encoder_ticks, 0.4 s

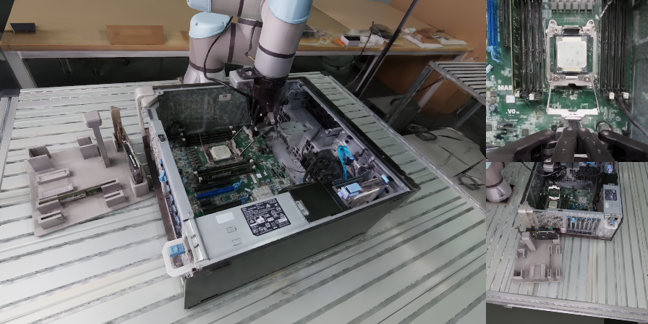R joints 70 -106 141 -126 -90 -110, 332 20 84, 0 0 -100, -100 0 0, 0. Camera 744 -279 491, -57 40 -72, 40 90 18
2839,842,3653,618,1022,797,0

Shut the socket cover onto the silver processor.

2704,848,3648,619,1022,662,0
